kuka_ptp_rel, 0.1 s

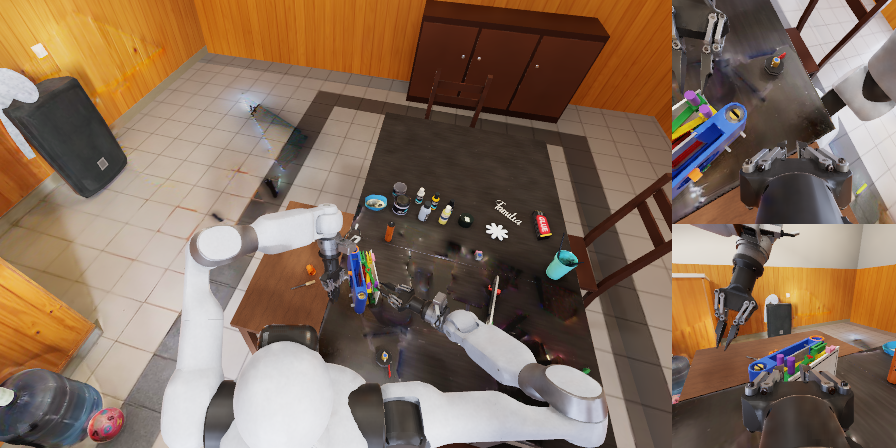R joints -72 -9 3 110 78 26 -31, 443 -236 137, 60 76 -25, 78 -63 0, 25. L joints -52 -86 94 -71 -61 11 82, 383 -77 141, -48 -9 -87, -71 62 32, 17. Camera -119 -62 1162, 63 -1 -77, 1 -100 2

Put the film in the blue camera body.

R: PTP_REL {A1 0.15, A2 -0.81, A3 -0.77, A4 0.06, A5 0.53, A6 0.93, A7 -0.17}
R: GRIP(25.3)
L: GRIP(17.6)
